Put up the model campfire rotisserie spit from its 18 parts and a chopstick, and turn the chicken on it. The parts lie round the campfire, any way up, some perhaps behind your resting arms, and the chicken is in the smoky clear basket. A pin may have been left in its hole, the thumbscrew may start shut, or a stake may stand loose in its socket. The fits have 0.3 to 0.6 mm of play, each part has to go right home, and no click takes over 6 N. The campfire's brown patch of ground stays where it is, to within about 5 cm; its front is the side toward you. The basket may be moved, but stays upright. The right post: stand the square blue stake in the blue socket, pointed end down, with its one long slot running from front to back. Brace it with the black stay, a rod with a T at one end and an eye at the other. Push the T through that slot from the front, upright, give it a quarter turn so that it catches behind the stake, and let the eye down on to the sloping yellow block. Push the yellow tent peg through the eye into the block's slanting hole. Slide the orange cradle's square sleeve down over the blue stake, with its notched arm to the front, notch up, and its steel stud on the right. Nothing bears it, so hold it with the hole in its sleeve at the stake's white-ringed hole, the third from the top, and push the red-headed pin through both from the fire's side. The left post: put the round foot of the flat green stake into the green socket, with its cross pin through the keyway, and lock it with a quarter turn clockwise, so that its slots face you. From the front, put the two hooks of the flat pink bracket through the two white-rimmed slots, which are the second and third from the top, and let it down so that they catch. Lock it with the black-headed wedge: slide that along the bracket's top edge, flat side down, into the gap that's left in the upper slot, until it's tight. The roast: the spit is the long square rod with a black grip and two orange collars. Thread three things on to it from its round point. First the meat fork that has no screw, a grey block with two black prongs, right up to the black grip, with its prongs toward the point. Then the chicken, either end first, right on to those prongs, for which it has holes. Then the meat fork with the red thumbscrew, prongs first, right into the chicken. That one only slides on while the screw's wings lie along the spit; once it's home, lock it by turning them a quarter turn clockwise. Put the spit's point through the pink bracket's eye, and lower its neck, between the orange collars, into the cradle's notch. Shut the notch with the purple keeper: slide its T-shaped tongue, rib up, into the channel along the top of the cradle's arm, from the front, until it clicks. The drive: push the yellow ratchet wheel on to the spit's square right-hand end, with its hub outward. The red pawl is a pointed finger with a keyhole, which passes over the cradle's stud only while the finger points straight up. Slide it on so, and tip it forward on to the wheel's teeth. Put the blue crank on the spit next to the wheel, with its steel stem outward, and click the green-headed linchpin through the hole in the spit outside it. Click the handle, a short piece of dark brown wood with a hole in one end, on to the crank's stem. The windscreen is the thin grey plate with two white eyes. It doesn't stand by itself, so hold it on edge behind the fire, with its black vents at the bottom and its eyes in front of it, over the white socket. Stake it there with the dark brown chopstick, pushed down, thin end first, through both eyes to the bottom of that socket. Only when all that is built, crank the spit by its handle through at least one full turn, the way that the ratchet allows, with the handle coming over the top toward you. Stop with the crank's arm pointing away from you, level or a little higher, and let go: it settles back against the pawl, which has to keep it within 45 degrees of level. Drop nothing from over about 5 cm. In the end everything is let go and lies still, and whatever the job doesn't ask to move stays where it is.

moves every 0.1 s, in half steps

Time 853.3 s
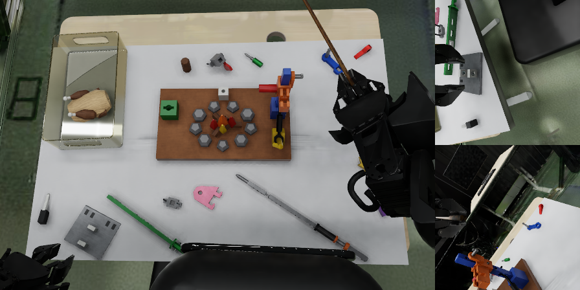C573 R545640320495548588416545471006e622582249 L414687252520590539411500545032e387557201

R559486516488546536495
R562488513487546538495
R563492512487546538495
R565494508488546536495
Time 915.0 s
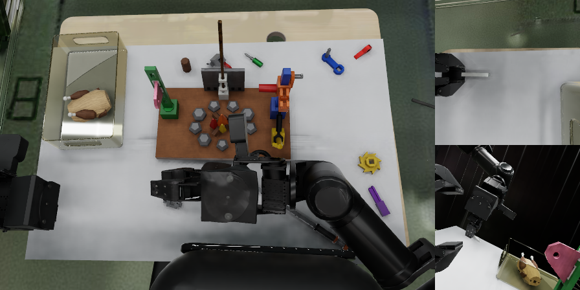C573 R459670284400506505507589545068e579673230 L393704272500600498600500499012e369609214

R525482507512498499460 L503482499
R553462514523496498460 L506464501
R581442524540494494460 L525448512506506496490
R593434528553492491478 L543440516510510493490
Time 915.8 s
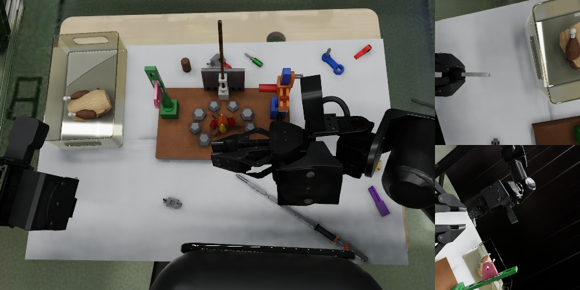C573 R491647292401513499505540591017e605657237 L417684277518598510595486474012e369609214

R599428528563492492500 L618440530530546472490e498484514
R597430529556494493500e556444484 L619440533531548470490e499482517
R579446524541496493500e538460485 L618440530531552470490
R563456520529498496500 L620442527532552469490
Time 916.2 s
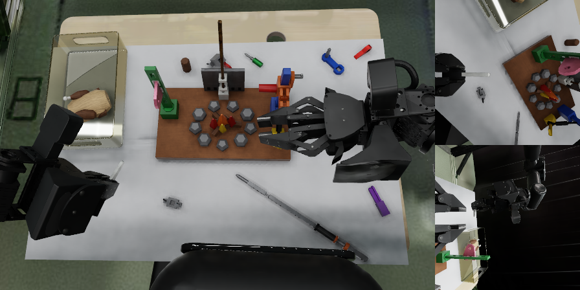C573 R508634297402518500501506600017e616646235 L442672284545587519575475439012e369606218

R533478509514498498500 L620440527533552467490
R513496506 L619442524533552467490
L617442523532552469490
L618444522530550470490
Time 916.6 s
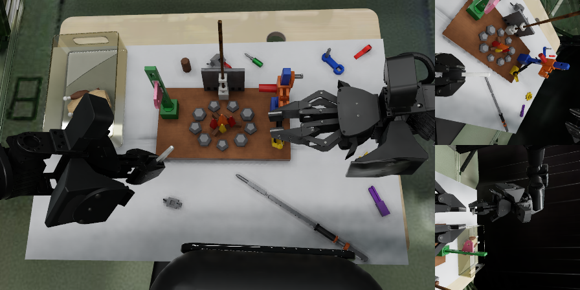C573 R511632297402518500500501600017e617644234 L467660290571569516540480411012e370605227

L617446523527546471490
L614448524523542473490
L610450524520536476490
L605452525519532478490e539512597
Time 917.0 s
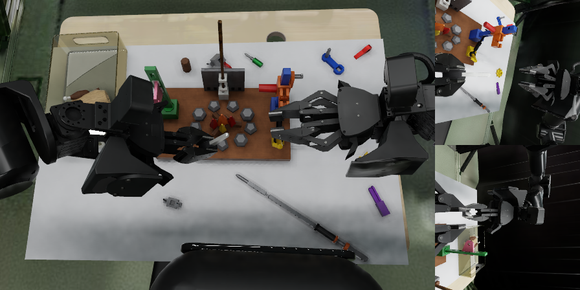C573 R511633298402518500500502600017e617644234 L491648295585552503509492401012e374602245

L587460522514524484490e536520579
L570462521510516487490
L536478512507508494490
L509494504
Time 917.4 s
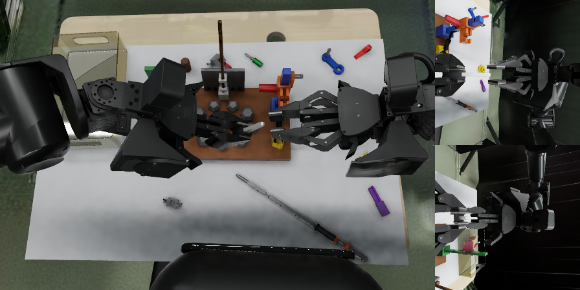C573 R511633298402518500500502600017e617645234 L502643298589546497498498400012e380604256

hold
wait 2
R506506501501502518500
R511514501502502534500
R493520501496502522500
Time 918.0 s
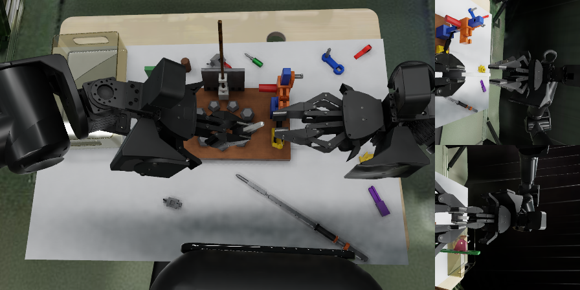C573 R512634298400506501501500600017e615649230 L502643298589546498498498400012e380604256

R471514500495502506500
R461500498
R460496497
R468496498
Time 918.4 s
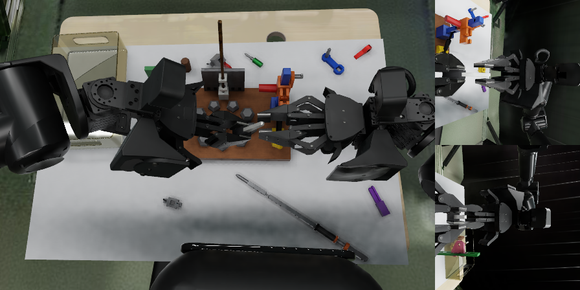C573 R506635298400504502502501600017e612652231 L502643298589546498498498400012e380604256

R475496497
R486498498
R493498497
R496498498
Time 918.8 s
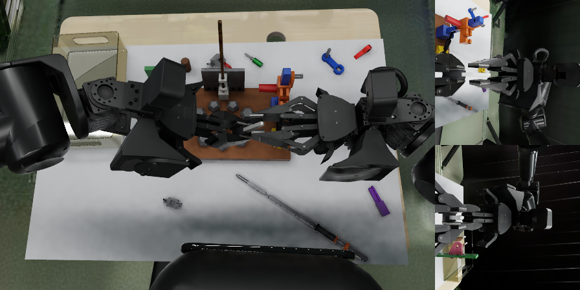C573 R504635298400504501502501600017e611653232 L502643298589546498498498400012e380604256

R496496498
R496496498
R496498498
R496498498
R496498498
R496498498
R496498498
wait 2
R499498502500500500483
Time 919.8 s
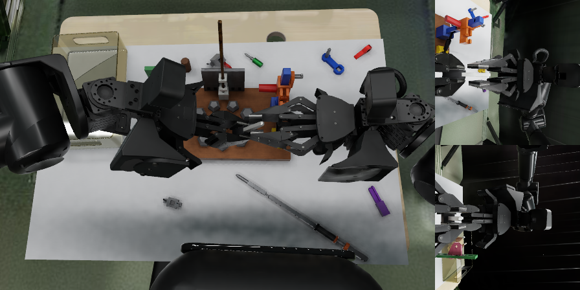C573 R504635298400504501501501600013e611653232 L502643298589546498498498400012e380604256

R499498502500500500483
R500500500500500500492
hold
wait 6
L500500500498500499514
